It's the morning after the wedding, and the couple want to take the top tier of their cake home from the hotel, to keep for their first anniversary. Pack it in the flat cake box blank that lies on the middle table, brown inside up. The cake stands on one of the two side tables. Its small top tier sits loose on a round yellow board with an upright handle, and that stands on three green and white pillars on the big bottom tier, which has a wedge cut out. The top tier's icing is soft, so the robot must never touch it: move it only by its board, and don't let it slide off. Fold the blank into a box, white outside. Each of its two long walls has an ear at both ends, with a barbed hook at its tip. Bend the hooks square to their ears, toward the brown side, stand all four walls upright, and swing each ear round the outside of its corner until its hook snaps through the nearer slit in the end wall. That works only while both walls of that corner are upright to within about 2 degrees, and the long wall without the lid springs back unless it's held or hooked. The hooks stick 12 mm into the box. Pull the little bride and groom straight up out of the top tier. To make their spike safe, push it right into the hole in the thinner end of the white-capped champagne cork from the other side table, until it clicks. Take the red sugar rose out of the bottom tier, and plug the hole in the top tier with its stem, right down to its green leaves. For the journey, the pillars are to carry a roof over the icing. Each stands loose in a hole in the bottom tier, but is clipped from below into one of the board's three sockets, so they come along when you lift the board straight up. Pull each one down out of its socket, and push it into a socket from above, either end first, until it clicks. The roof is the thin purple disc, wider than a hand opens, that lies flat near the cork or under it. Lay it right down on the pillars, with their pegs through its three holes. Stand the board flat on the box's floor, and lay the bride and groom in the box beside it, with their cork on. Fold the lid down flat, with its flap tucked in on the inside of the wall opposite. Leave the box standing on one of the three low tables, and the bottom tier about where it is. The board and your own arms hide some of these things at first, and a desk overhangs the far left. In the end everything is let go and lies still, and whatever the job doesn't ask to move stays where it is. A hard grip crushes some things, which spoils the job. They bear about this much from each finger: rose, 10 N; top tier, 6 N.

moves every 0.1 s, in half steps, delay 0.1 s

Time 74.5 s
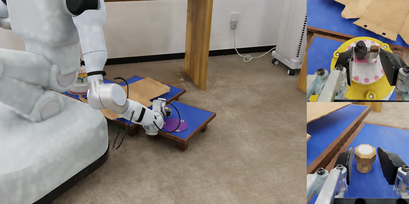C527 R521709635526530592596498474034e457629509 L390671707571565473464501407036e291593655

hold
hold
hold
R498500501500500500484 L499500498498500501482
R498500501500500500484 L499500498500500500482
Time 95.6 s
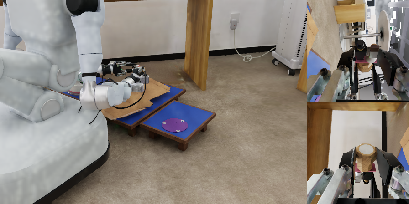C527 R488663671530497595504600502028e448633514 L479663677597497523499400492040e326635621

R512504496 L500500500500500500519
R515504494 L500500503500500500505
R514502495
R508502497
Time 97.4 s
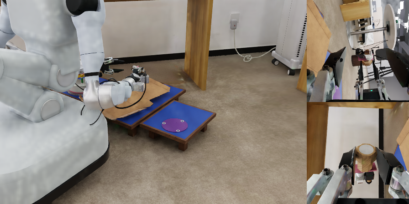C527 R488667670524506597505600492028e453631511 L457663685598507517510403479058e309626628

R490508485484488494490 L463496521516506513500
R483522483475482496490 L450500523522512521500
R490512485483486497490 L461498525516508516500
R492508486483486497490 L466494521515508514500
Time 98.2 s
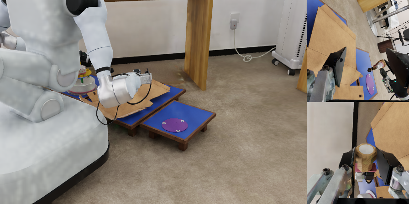C527 R483674665506532595515593467028e468623504 L441663694596526508527415456058e296611639

R495508489483488497490 L463498524515508514500e480470514
R491506491485488496490 L463498521514506512500
R484520484475482496490 L448502524521510519500
R493508490482486495490 L462498522516508516500
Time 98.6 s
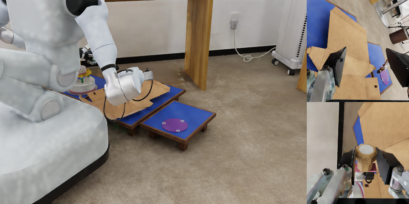C527 R480679662497547588522586455028e475620503 L431663700592538507535426442058e291604643

R494504492487488495490 L470496516512508514500
R486516488482486498490e521492509 L464500515516510516500
R490512490483486497490e520494511 L460498523518508515500
R499500496492494499490 L480498509507504507500
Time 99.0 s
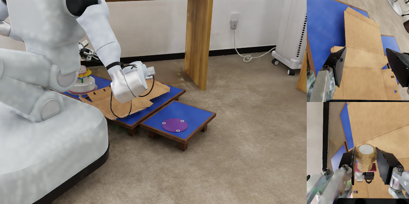C527 R478681659490557582530580448028e480618505 L424663704588547507539436433058e288596647

R499502496492496499490 L485500506506504505500
R495506493489494498490 L482502505509506509500
R494504495492492499490 L480500509509504509500
R495504496494494499490 L486498508506504505500
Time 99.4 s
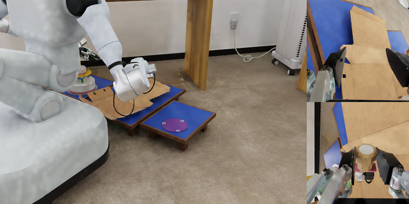C527 R478682658488562578533576445028e482618507 L420663706586551507540442429058e286592648

R497506495493496500490 L487500506505504507500
R495506493493496500490 L487502506505502507500e496478512
R497504495494494499490 L487502506506502505500e495476511
R494506495494494499490 L488502501505504504500
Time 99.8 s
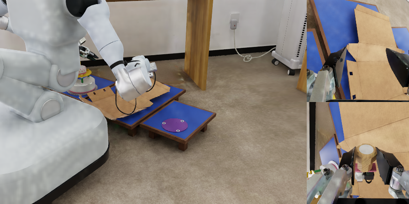C527 R477683658485565575536574443028e483617508 L417663708584554507541446426058e286588650

R497504495 L493500500
R498504497
R498502497
R496502498
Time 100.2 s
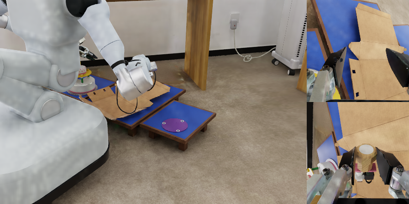C527 R477684657485566574537573442028e484617508 L416663708584554507540447425058e285587651

R498502497
R498502497
hold
hold
hold
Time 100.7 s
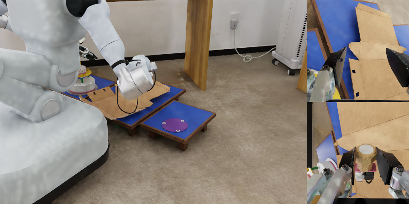C527 R477684657485566573536573442028e485617508 L416663708584554507540447425058e285588650

Le502524482
Le505548465
Le509560457
Le512562455
L498500504e517566451
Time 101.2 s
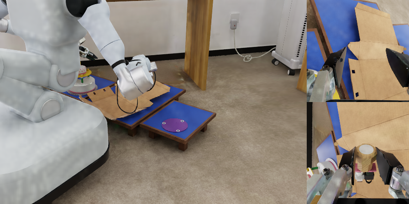C527 R477684657485566573536573442028e485617508 L417663707584554506540448425058e287596644

L495502503e522572445
L492502503e527574442
L491502504e529566448
L491504504
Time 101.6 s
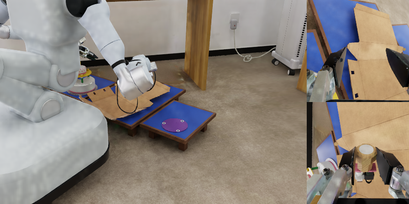C527 R477684657485566573536573442028e485617508 L417663707584554506539447425058e290605638

L492504503
L493506500
L497504500
hold
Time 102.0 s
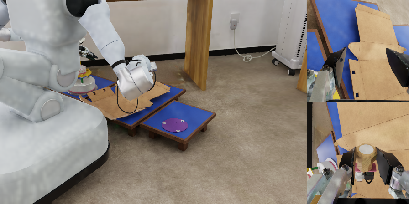C527 R477684657485566573536573442028e485617508 L417663708584554507540447425058e291608636

hold
R494510492486492498490 L472502515511506512500
R488520484474482494490 L445502529521510522500
R494508495484486494490 L461496525516506516500e468434537
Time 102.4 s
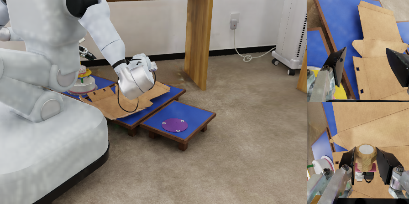C527 R475687654481574565541566437028e487617511 L411664711579560508541456420058e289604638

R495508496485488496490 L465498520515508514500e468424542
R489522481475482496490e539490541 L446510524521512522500
R494512492484486494490e541484534 L459506522516508516500
R500512493485488493490 L462508519511508512500e485442528
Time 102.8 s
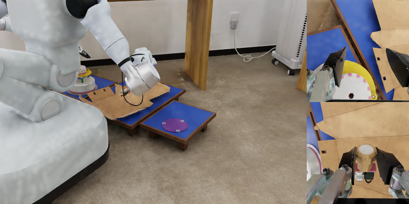C527 R473689653478581554549557434028e492616518 L403664716573567512541470414058e283590644

R493520483477484495490 L449512529514510517500e484428533
R491514491480486497490e534488545 L445512534514508517500
R493510497485488496490e537482545 L451516527514506512500
R497518485481484494490 L443522530515506514500
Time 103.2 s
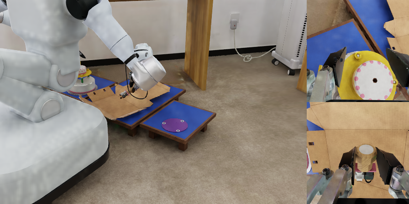C527 R471693649476588540556547432028e498614526 L393666721567573514538483409058e281580649

R495518486479484495490 L438524534513506515500
R494514492482486495490 L443522533512506514500e498466514
R494512495485488496490e531480547 L446522528510504510500e498472511
R494512495488490496490e536472543 L454520525507504510500
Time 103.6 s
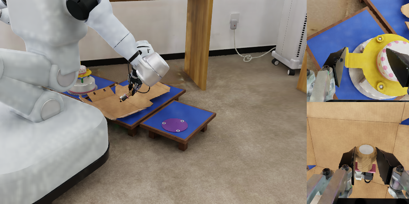C527 R468696646474593526564536433028e502613534 L382671728561577518535495406058e280575650

R503510493488492494490 L462516519506504508500
R501510492490494497490 L472510520506502505500
R498504497494496499490e518480522 L482506513503502505500
R499512496494496499490e522476524 L492506503
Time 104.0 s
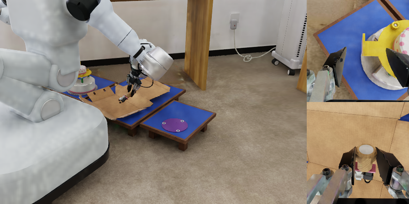C527 R468697645475595519568531433028e506610540 L376673731558579520533499406058e280573651

R503516498495494496490
R502518496493496497490
R498516497494496499490
R498516497494496499490e515482524
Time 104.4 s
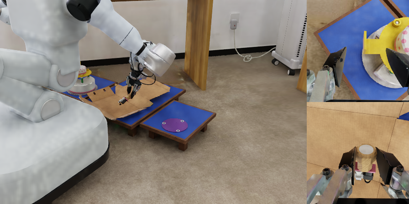C527 R468700644476596515570528434028e508607544 L376673731558579520533500406058e280573651

R499516496494496499490e518476526
R505512497495496496490
R505508497
hold
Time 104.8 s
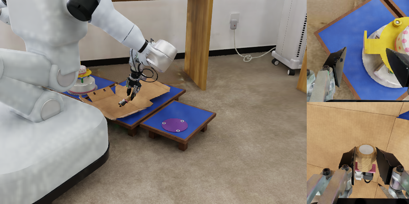C527 R468703643476596511572525435028e510605547 L376673731558579520533500406058e280573651

hold
hold
R500516500
R500530500
R498534497
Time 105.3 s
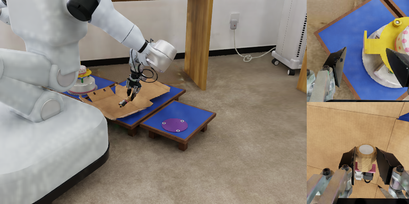C527 R468705644477597512572525435028e510605548 L376673731558579520533500406058e280573651

R497530495e508488511
R497522495e513482515
R505516497
R505516497
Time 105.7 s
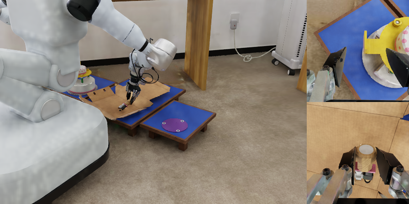C527 R468710643476596511572525435028e510604550 L376673731558579520533500406058e280573651

R502516499
R499516498e509488513
R496514498e510484515
R503508498500498500509
